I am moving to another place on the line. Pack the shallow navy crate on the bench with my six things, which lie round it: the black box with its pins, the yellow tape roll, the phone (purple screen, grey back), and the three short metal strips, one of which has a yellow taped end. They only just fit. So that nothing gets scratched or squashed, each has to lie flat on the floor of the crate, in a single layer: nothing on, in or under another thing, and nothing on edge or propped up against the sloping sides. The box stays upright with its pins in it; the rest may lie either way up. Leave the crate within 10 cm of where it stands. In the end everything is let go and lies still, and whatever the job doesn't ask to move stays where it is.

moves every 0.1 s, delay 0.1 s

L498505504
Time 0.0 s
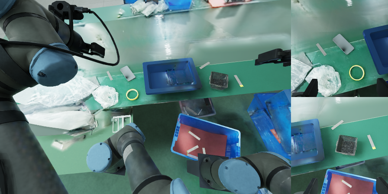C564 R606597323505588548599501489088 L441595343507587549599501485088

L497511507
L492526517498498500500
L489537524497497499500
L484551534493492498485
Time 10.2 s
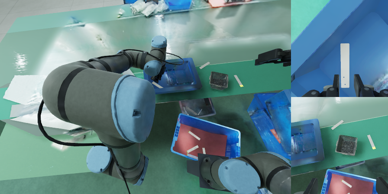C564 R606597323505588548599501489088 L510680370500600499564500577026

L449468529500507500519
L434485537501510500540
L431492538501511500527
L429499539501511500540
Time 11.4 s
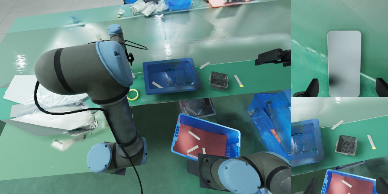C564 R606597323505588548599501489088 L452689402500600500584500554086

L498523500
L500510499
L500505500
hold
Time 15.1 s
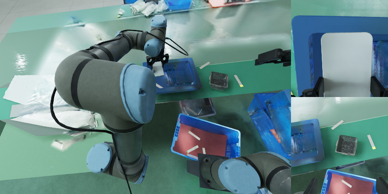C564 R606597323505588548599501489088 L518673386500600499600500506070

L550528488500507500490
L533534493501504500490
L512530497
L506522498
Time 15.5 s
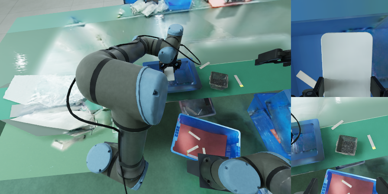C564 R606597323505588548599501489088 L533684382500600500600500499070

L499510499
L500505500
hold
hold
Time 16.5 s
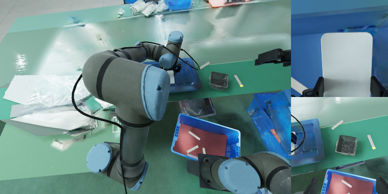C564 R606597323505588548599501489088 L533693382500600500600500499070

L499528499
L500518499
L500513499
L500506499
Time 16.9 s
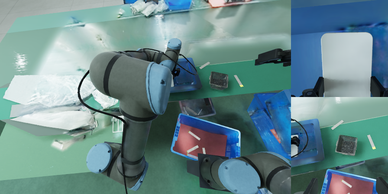C564 R606597323505588548599501489088 L532701382500600500600500499070

L500504499
L500502500499500500514
L500501500499500500509
L500500500499500500509
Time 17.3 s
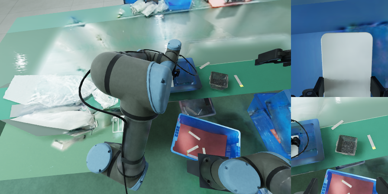C564 R606597323505588548599501489088 L533702382500600499600500499074

L500499500500500500505
hold
hold
hold
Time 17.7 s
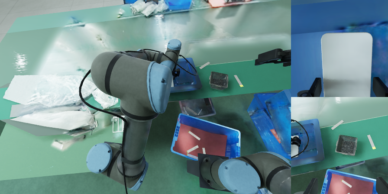C564 R606597323505588548599501489088 L533702382500600499600500499079

L499492500
L499484500
L500463500
L500447501
L495438498
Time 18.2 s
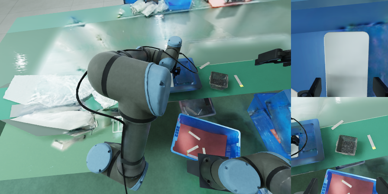C564 R606597323505588548599501489088 L532691382500600499600500499079

L489441494500502500500
L467455482500509500483
L450466472500516500483
L434484462500521500465
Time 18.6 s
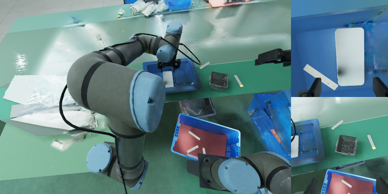C564 R606597323505588548599501489088 L526675378500600499600500493071

L432491461501523500480
L430499460501524500469
L430500460500524500484
L430506460500524500487
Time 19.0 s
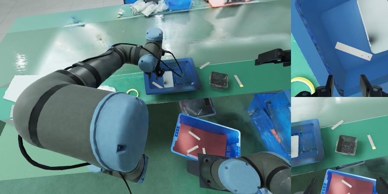C564 R606597323505588548599501489088 L501672364500600499594500465037

L430511460500524499500
L439526465500518499500
L448537470500512500500
L470545482500505500500
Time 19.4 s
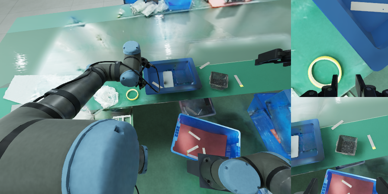C564 R606597323505588548599501489088 L475680349500600499581499441030

L484544491
L498533499
L500524499
L500510499
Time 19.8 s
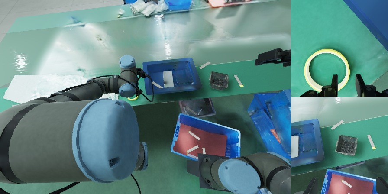C564 R606597323505588548599501489088 L471692347500600500579500439030

L500505499
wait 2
L502504498
L503509497
L503516497
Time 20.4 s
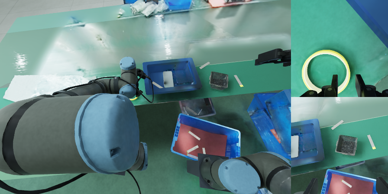C564 R606597323505588548599501489088 L471695347500600500579500439030

L502520498
L501518499
L501513499
L501506499500500500489
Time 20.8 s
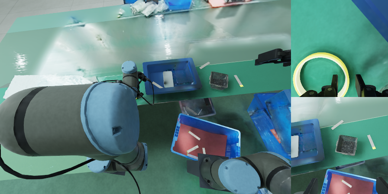C564 R606597323505588548599501489088 L472701346500600500579500439030

L501503499500500500489
L500501500500500500470
L500501500500500500480
L500501500500500500481
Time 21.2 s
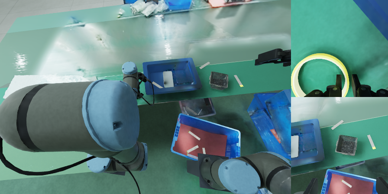C564 R606597323505588548599501489088 L472702346500600500579500439007

L500501500500500500493
L500501499500500500493
L500501499500500500493
L500495499
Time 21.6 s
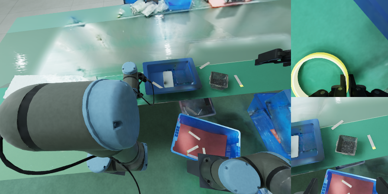C564 R606597323505588548599501489088 L472702346500600500579500439007

L500489499
L500472500
L500459501
L507443507500505500493
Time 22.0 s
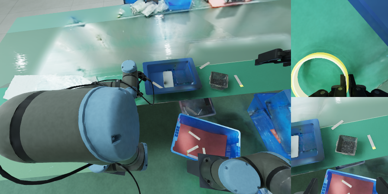C564 R606597323505588548599501489088 L472694346500600499579499439007

L514436512500509500493
L531442525500514500493
L542454532501514500493
L554474541500515500493
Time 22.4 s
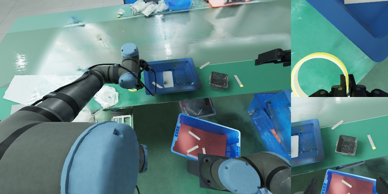C564 R606597323505588548599501489088 L479676352500600499572499430007

L557485543500515500493
L560497545500516500493
L560501544500516500493
L554512540500513500493
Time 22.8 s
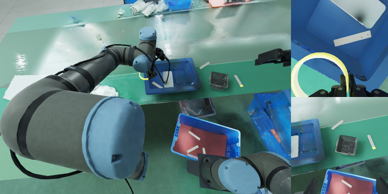C564 R606597323505588548599501489088 L500670367500600500557500418007

L549520537500511500493
L532529524500506500493
L520532515500504500493
L506526505
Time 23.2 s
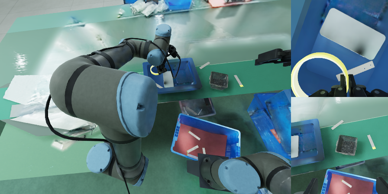C564 R606597323505588548599501489088 L515678379500600500547500412007

L503519501
L500508500
L500504499
hold
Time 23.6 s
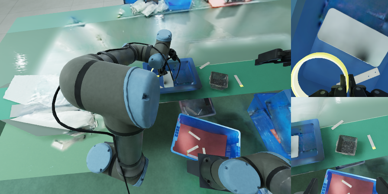C564 R606597323505588548599501489088 L516684380500600499546499411007

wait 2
L500506500
L499511499
L499524499500500501493
L498533499
L499534499
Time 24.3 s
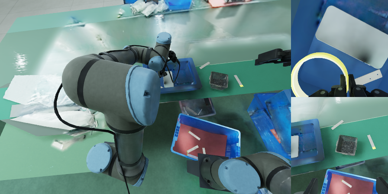C564 R606597323505588548599501489088 L516689379500600500546500411007

L500528499
L500517500
L500513500
L500506500
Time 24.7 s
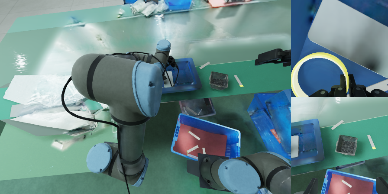C564 R606597323505588548599501489088 L516698379499600500546500411007

L500505500
L500502500500500501514
L500501500500500501510
L500500500500500500510
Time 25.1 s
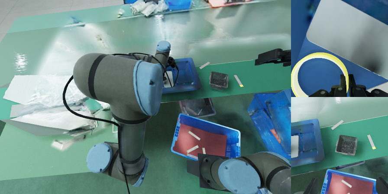C564 R606597323505588548599501489088 L516700379499600500546500411012

hold
hold
hold
hold
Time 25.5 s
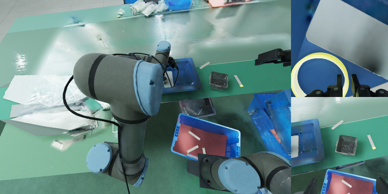C564 R606597323505588548599501489088 L516700379499600499546500411017

R504505503 L500492500
R508511506 L500485500
R519526515498499500500 L500464500
R527537522497498500500 L500449501
R537550530493497500500 L495434501
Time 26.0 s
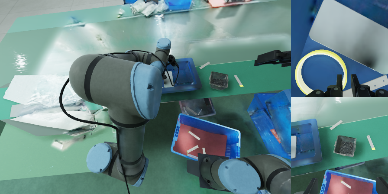C564 R612604327504588547600500490088 L516689379499600499546500411017

R540555532491496500500 L491431500
R542558534488495499500 L471435497
R542557533489494499500 L455442494
R542556534488494499500 L437453492
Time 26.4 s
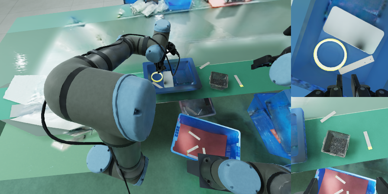C564 R626624339503594535600499496088 L507667378499600500546500411017

R543557534488494500500 L433460491
R542557534488494500500 L429466491
R542558533488494500500 L429467490
R540560532488494500500 L431468490
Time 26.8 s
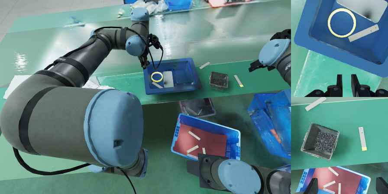C564 R640642349501597523600499503088 L486654375499600500546500411017

R539561531488494500500 L434469490500500499500
R536565528488494499500 L446475492
R534566526488494499500 L455479494
R528567522490495499500 L472487496
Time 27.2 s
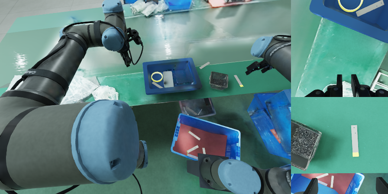C564 R654665360500600508599499511088 L463644372500600500546500411017

R524566518493496500500 L480490498
R515558511497498500500 L492495499
R510549507 L496497500
R504532503
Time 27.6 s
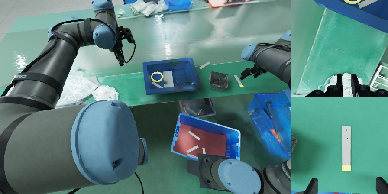C564 R662687366500600500599500515088 L457641371500600499546499411017

R502523501
R500510500
R500505499
hold
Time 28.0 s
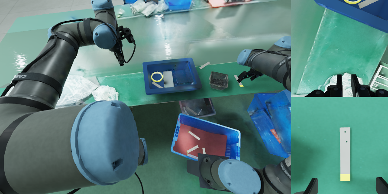C564 R662694367500600500599500515088 L457641372500600500546500411017

hold
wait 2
R499501506500500500483
R498502513500500500483
R497510521500500500460
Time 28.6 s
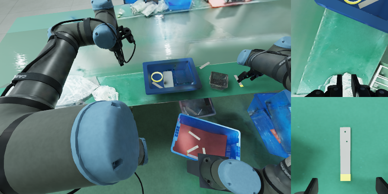C564 R662695367500600500599500515079 L457641372500600500546500411017

R497517524500500500465
R498520518500500500467
R499517510500500500484
R499511503
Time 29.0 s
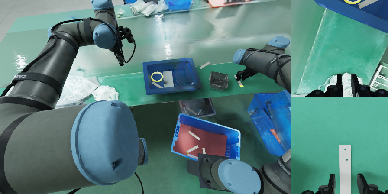C564 R662701374500600500599500515037 L457641372500600500546500411017

R499508502
R499503501
R499502500
hold
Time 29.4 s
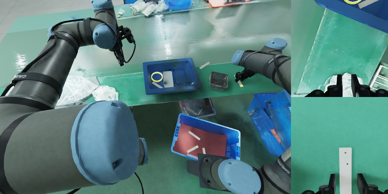C564 R661703374500600500599500515037 L457641372500600500546500411017

hold
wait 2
R500500501500501500464
R500500501500501500464
R500500501500501500465
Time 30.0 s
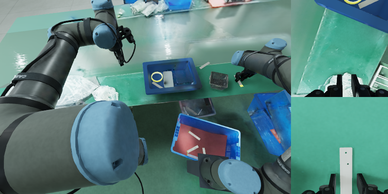C564 R661703374500600500599500514027 L457641372500600500546500411017

R500500500500500500482
R500500500500500500483
R500500500500500500483
R500494500
R500488500
R500471501
R500457502500499500490
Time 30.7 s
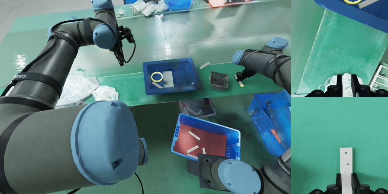C564 R661701374500600499599500514018 L457641372500600500546500411017

R488443501499493501490
R476438499499487502490
R454445497497478503490
R442456496496473503490
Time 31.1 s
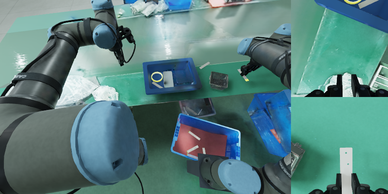C564 R656682374499600498597502524018 L457641372500600500546500411017

R430472495495468504490
R428480493495468505490
R425489493495467505490
R425493493495468504490
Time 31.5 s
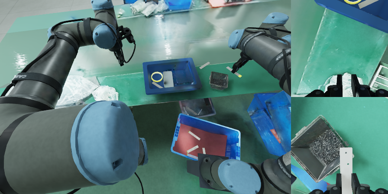C564 R628671372495599489577510562018 L457641372500600500546500411017

R425497493495468504490
R425498493495468505490
R424499493495467505490
R424499493495467505490
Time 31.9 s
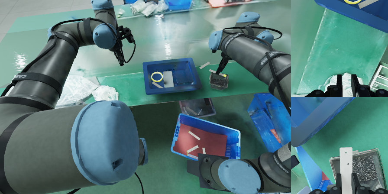C564 R604670370496598482550517585018 L457641372500600500546500411017

R424499493494468504490
R425499493494469504490
R429501494496474503490
R433503494497479503490
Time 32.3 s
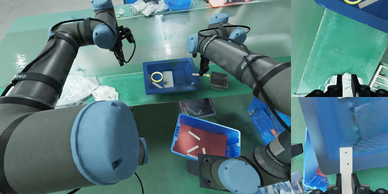C564 R577670367500597474512526596018 L457641372500600500546500411017

R445506496498487502490
R455509496498492502490
R474510498
R484510499
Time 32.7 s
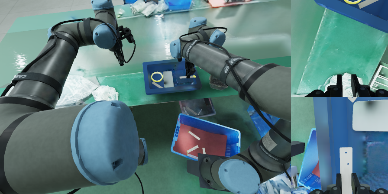C564 R558672366501596472496528596018 L457641372500600500546500411017

R495507500
R498504500
hold
hold
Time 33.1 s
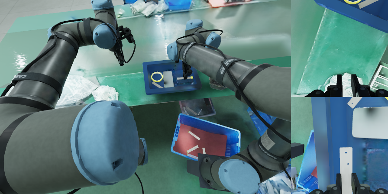C564 R556674365501596472495528596018 L457641372500600500546500411017

hold
R500506500
R500512500
R500526499
R500537499
R500545499
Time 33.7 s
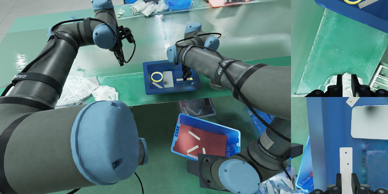C564 R556680365501596472495528596018 L457641372500600500546500411017

R500544500
R500537500
R500529499
R500518499
